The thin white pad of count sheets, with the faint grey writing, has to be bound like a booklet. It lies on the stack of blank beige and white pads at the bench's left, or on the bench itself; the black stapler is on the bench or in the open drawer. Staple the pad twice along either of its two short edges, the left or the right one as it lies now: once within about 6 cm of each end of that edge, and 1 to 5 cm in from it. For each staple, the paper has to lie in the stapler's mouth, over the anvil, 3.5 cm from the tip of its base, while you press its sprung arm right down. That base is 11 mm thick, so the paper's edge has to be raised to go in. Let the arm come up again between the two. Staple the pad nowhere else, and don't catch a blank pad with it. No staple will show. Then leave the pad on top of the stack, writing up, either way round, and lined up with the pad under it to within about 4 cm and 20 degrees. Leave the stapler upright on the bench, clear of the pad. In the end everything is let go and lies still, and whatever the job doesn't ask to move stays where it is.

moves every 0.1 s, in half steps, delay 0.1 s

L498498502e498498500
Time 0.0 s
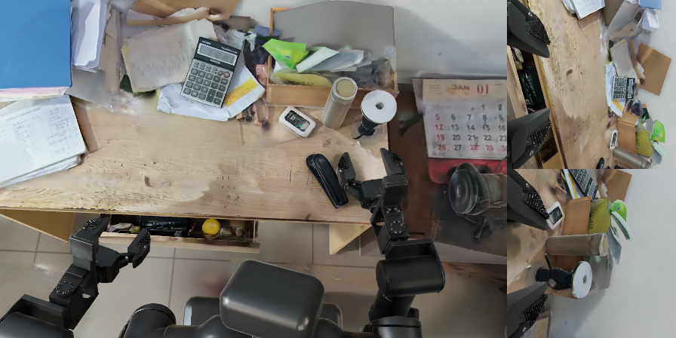C571 R566753352489527596599499512082e576782233 L425755305524558578596499471082e401751195

L492490510502500498500e492494502
L481478523505500493500e485488506
L471470533506502490500e477480507
L459462544508502488500e470472513
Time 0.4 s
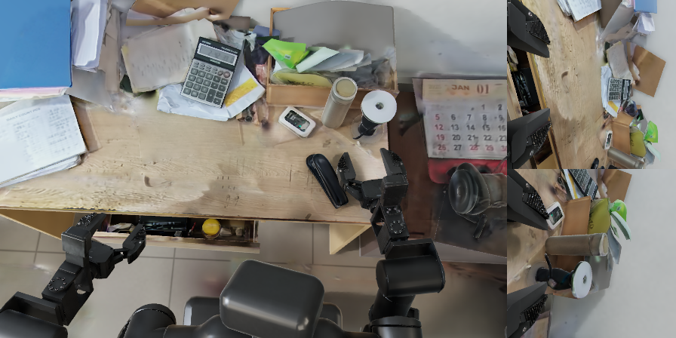C571 R566753352489527596599499512082e576782233 L421750309527554579595496470082e398748196

L449456555509502488500e463466517
L439452563510502490500e458460522
L432452571510502490500e455454529
L423454577512502491500e454452533
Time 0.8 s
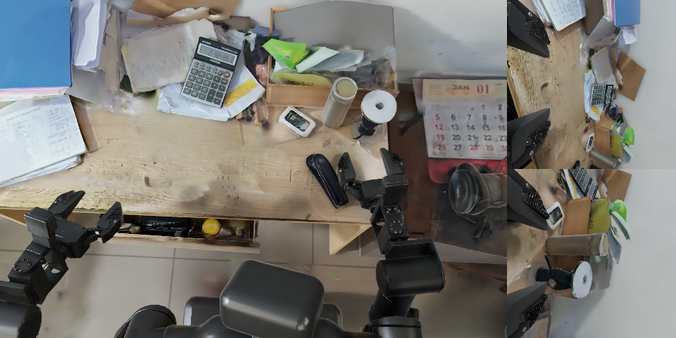C571 R566753352489527596599499512082e576782233 L409739322533545583594490468082e390741201

L418460582511504493500e456448539
L415468585510506498500e453444548
L413478586509508504500e457442555
L414492583506508509500e462442560
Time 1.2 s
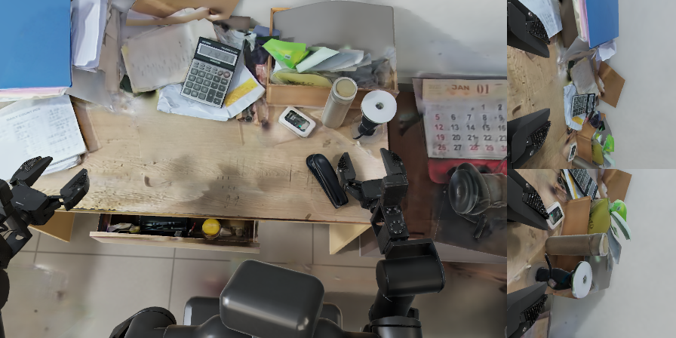C571 R566753352489527596599499512082e576782233 L389730342538536585592493462082e380728212

L420506580503510514500e466442567
L425520575499514521500e471444572
L433536567495518524500e477448579
L441548557492520527500e483452580
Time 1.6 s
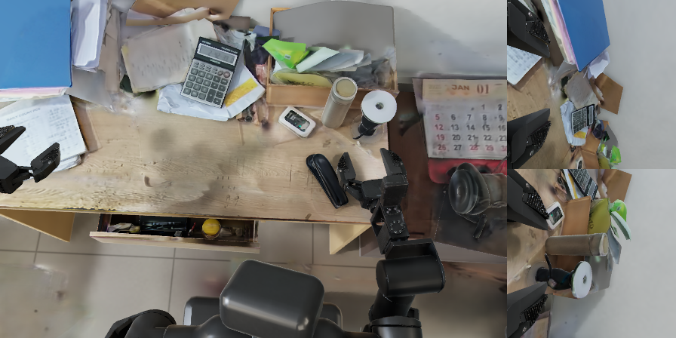C571 R566753352489527596599499512082e576782233 L376731355542540582588505453082e375719224

L449562545487522532500e490456580
L456570533483526535500e496460583
L462578521479528536500e503466584
L464582506475528534500e508472580
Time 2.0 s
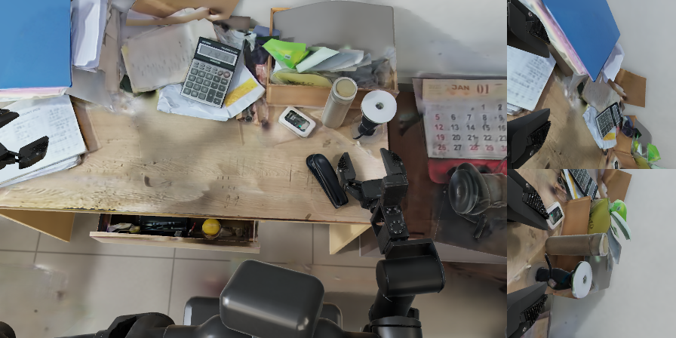C571 R566753352489527596599499512082e576782233 L366744363544558569574520436082e374711241

L468582493471528533500e512478577
L468576485471528533500e515482573
L470570478470526531500e518486568
L469560472469524528500e518488560
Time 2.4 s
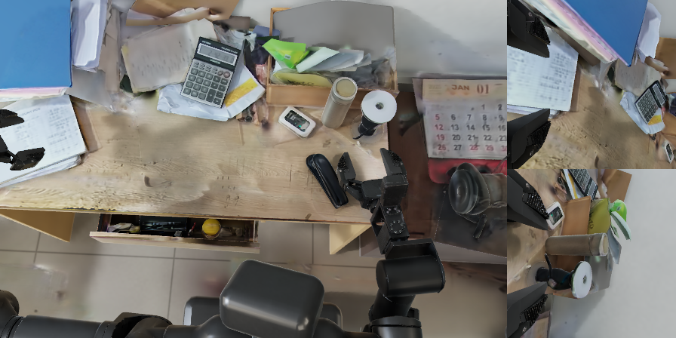C571 R566753352489527596599499512082e576782233 L360760359539580545554519418082e376706255

L472546469473522525500e518492553
L477540470476518522500e515496540
L479532472479512517500e513498532
L485522479484510512500e512500526
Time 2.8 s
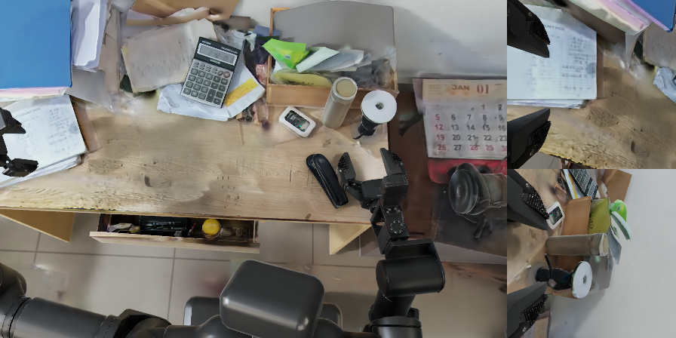C571 R566753352489527596599499512082e576782233 L355767354531592526540512409082e379705264

L491514488489506507500e508500517
L497508495e504500507
hold
hold
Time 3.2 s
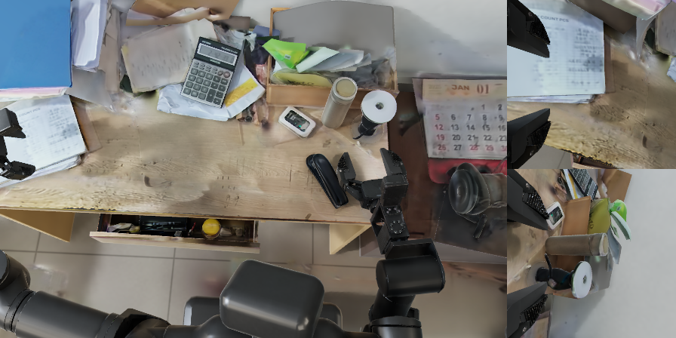C571 R566753352489527596599499512082e576782233 L354769352529593521538509408082e381705267

hold
hold
R492500481489490496480
R483504463482480492480
R495484479490488494483
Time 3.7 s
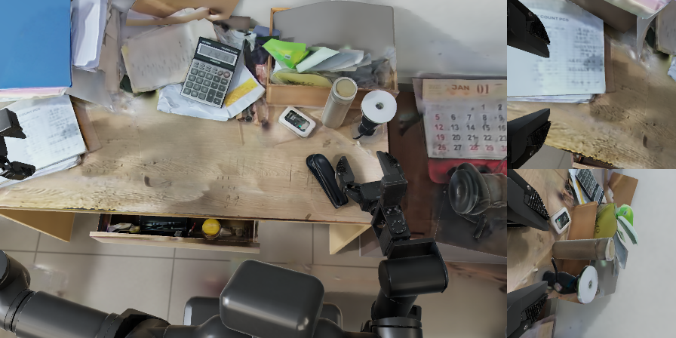C571 R562754348480533592598499521072e581780236 L354769352529593521537509408082e381705267

R505494476482492492491e634440547
R503498467473486490500e664410553
R499496449464478488500e692376542
R499492434460474487500e704344531
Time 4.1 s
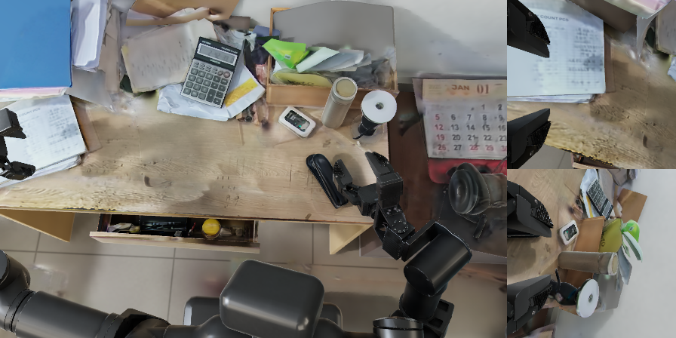C571 R559754344475541588596496529063e599770241 L354769352529594521537509408082e381705267

R502494430456474488500e691326520
R508498437458478487500e659330513
R512500452467484489500e610356506
R513502487486496493500
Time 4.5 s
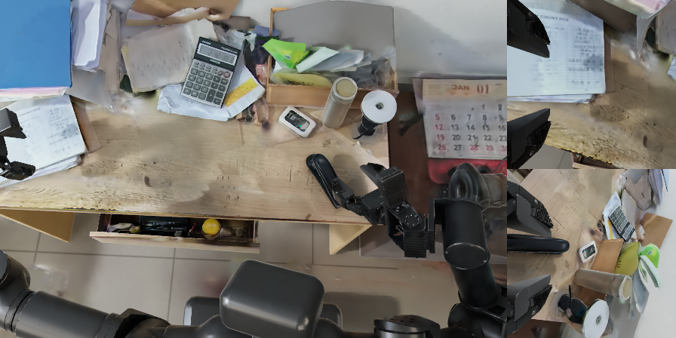C571 R558753334466561571590497544063e623749244 L354769352529594521537509408082e381705267

R495504489491494498500
R493502487491494496500
R495500489491494496500e525448500
R497500488493494497500e522450497
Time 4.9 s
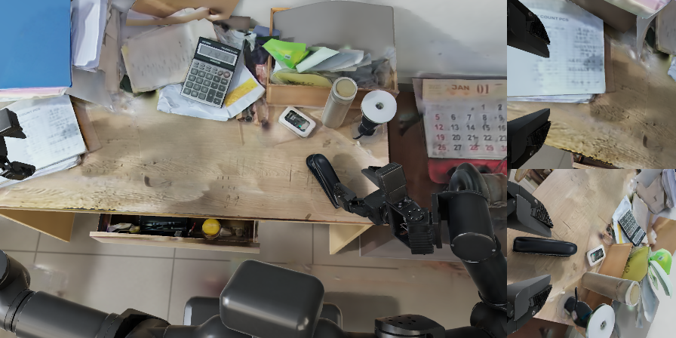C571 R556754330464567565587499549063e630736245 L354769352529594521537509408082e381705267

R497500488493494497500
R495502487491492496500
R496500493493496497500
hold
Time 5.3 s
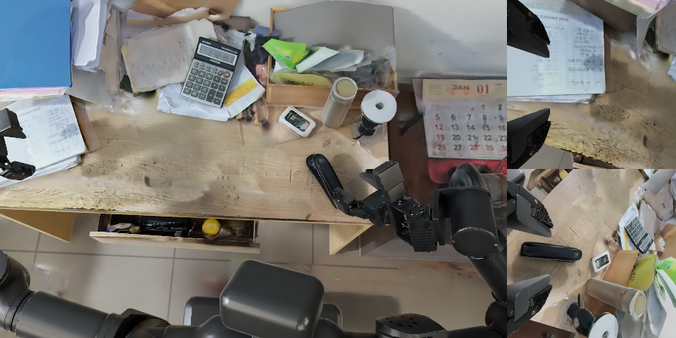C571 R555754328463571560585500553063e632730245 L354769352529594521537509408082e381705267

hold
hold
hold
R498508509 L500504498500500500460
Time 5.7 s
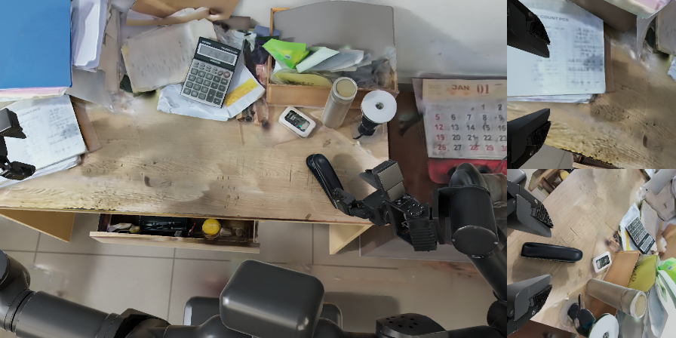C571 R555754328463571560585500553063e632730246 L354769352529594520537509408082e381705267

R491516514500502500500 L500508498500500500460
R485520516500504500500 L499510496500500500460
R483520516 L501512496500500500470
R485520514500502502500 L501512496500500500486
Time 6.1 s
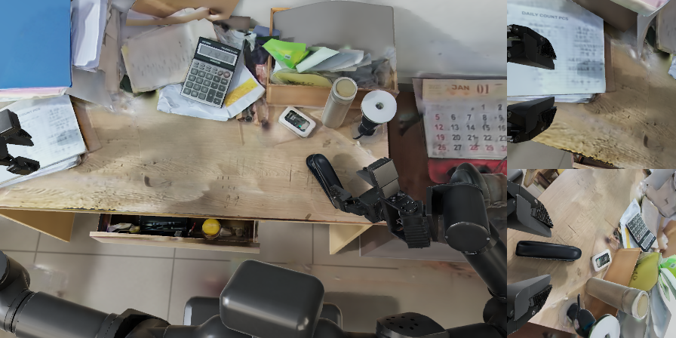C571 R553757331465571561586499551063e631732248 L355770352529593521537509407040e380705266

R485520516500504502500e494508510 L501512496500498500494
R485522514e492508512 L499512494
R484522512498502500500 L499512494
R485520516498504500500 L499512496
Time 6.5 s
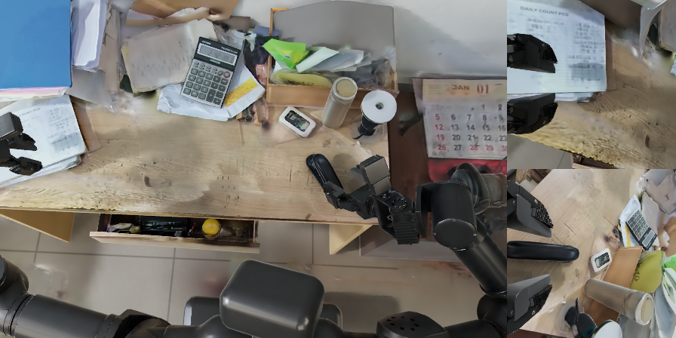C571 R551762335466571562588500548063e629735251 L355772351529593521538509408035e380706264

R486520518 L501512496
R485520516500502500500 L501512496
R487518513500504500500 L499512496
R488516511 L499512496
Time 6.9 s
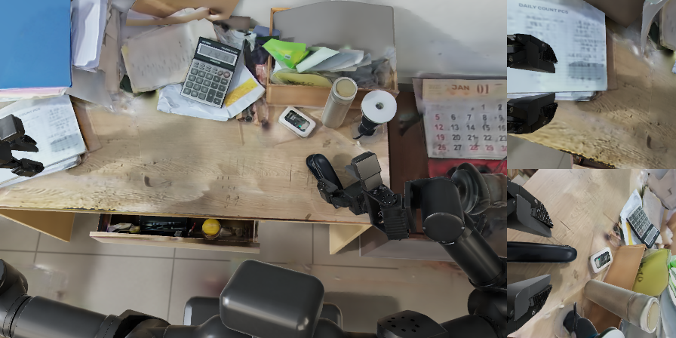C571 R548766338468571563589500546063e626738254 L355774350529593521538509408035e379706264

R488516511 L499512496
R490516510 L501510496
R491512506500502500500 L501510496
R493512504 L500510498
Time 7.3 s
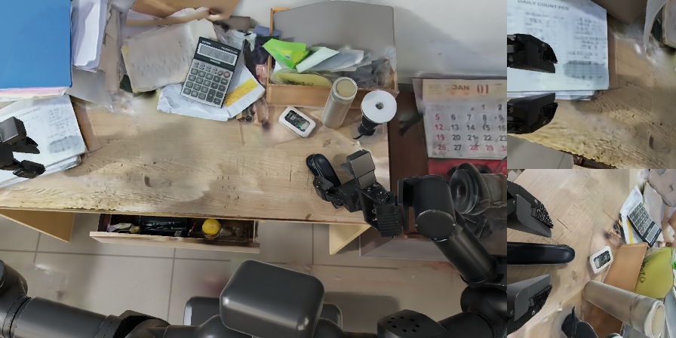C571 R547768340469571564590499544063e624741255 L355775350529594521538509408035e379707263

R493512504 L500510498
R495512503 L500510498
R495512503 L500508498
R495512503 L500508498
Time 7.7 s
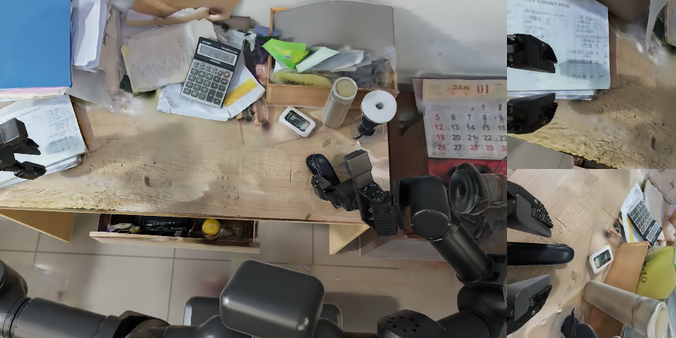C571 R546770341469570564590499544063e623742255 L355777350529594521538509408035e379707263

R494512501 L500508498
R496512501 L500508498
R496510501 L500508500
R496510501 L500506500
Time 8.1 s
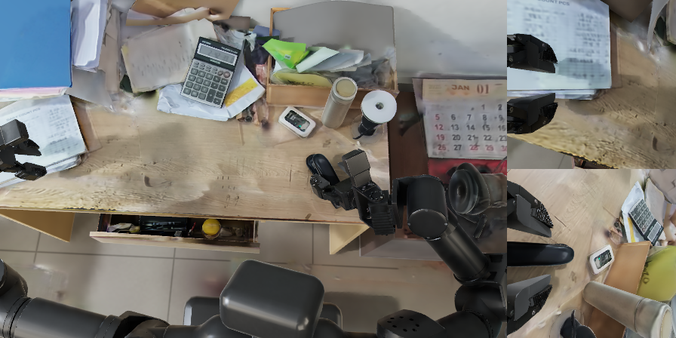C571 R546772342469570564590499544063e623743256 L355778349529594521538509408035e379707263

R494512501 L500506500
R494512501 L500506500
R494512501 L500508500
R496512501 L500508500
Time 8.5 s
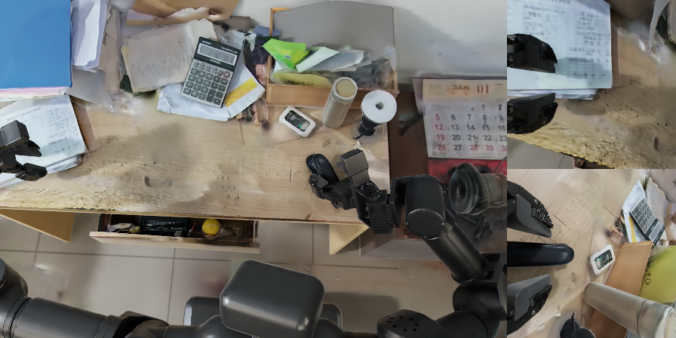C571 R546773343469570564590499544063e622744256 L355779349529594521538509408035e379707263

R496512501 L502508502
R496510501 L502506502
R496508499 L502504502
R497504497
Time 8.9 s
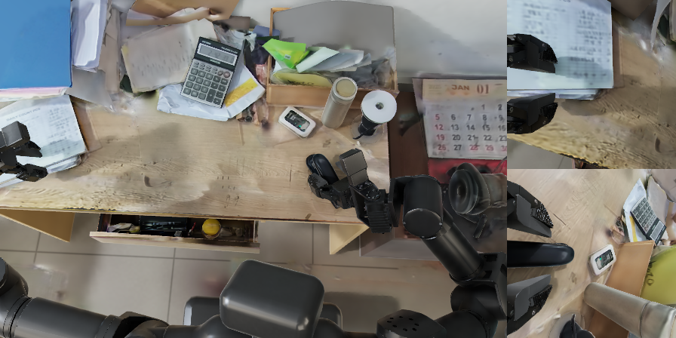C571 R545775343469570564590499544063e622745256 L355780349529594521538509408035e379708263

R497504497
hold
hold
hold
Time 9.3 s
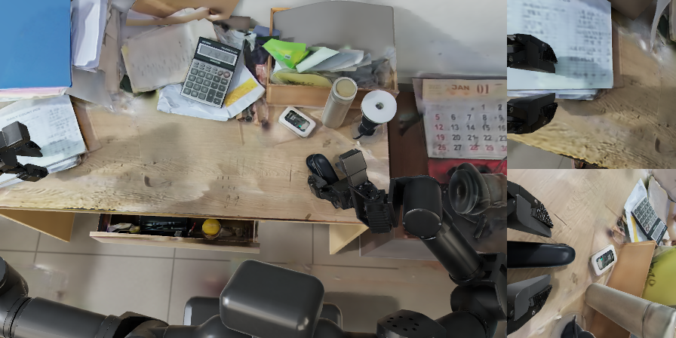C571 R545775343469571564590500544063e621745256 L355780349529594521538509408035e379708263

hold
R498500500500500500460 L500502500500500500466
R500500500500500500460 L500502500500500500466
R500500500500500500460 L501504496498502500475
R500498500500500500461 L498504492498500500491
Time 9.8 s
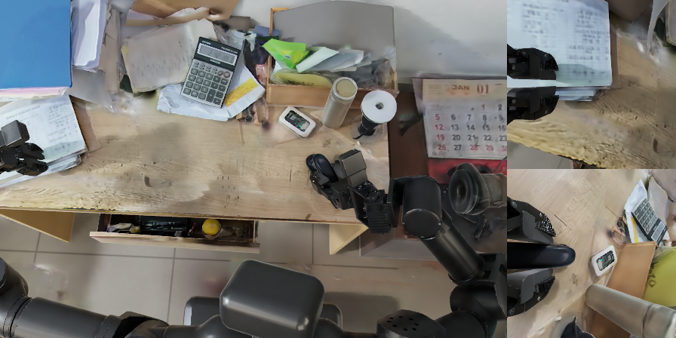C571 R545775343469571563590500544038e621746256 L355779350529593522538510408010e379708263

R500500500500500500463 L498502492498500500492
R500500500500500500463 L498502492498500500492
R500500500500500500463 L498504492498500500492
L499504494
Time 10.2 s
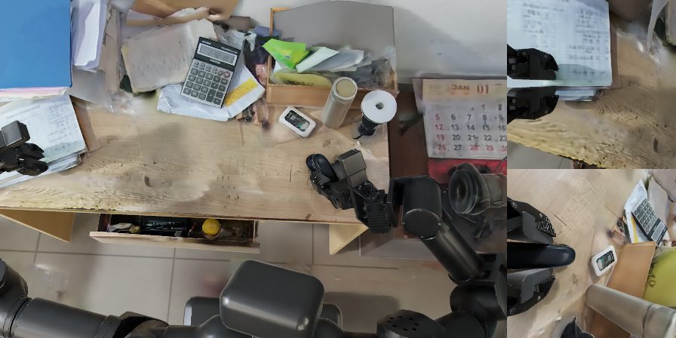C571 R545775343469571563590500544038e621746256 L355779350529593522538510408010e379708263

L499502494
L498502492
L499502494
L497502495
L497502497
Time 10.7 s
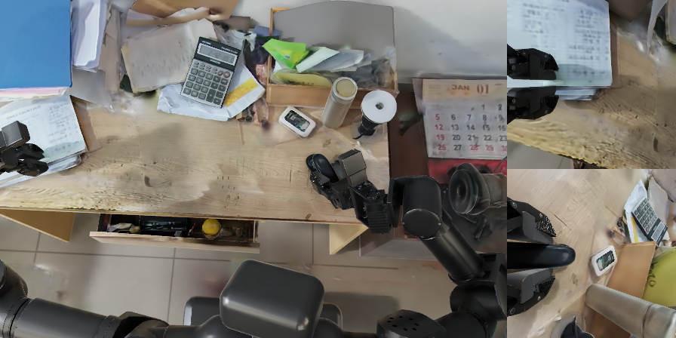C571 R545775343469571563590500544038e621746256 L356779350529593522537510408010e379708262

L497502497
L498502498
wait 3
R502488502 L499494494
R502476502 L499488488
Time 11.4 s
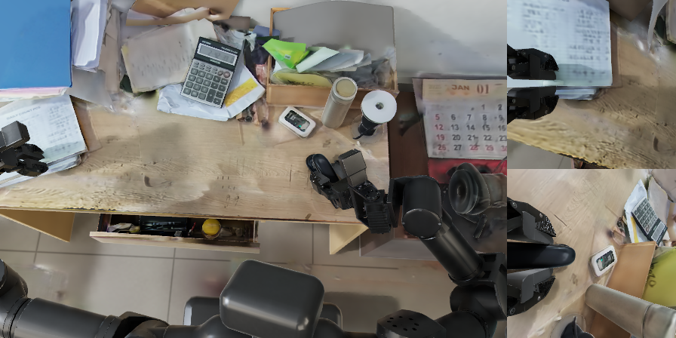C571 R545775343468571563589500545038e621745256 L355779349529593521537509408010e378708262

R505472505 L499486488
R499476506502498500490 L502480489502504500492
R492480502500496500490 L507476486502508500492
R492484502 L506478492504506499492
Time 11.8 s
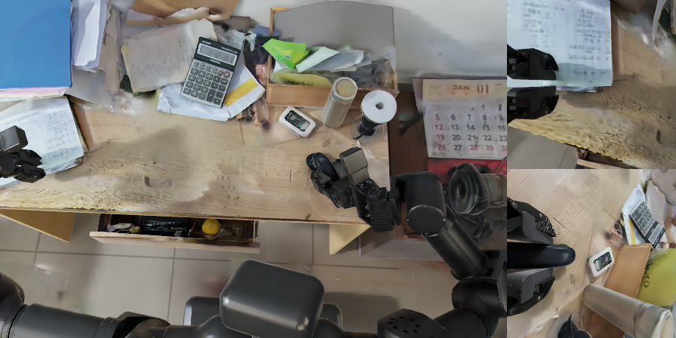C571 R544771342467571562588500547038e622743258 L355778343529594517535506407010e377708257

R490490502502496502490 L509480494506508499492
R487494499502492502490 L512480489506512499492
R485494495500492500490 L513482485506514499492
R483492496500494500490 L511482487506514499492
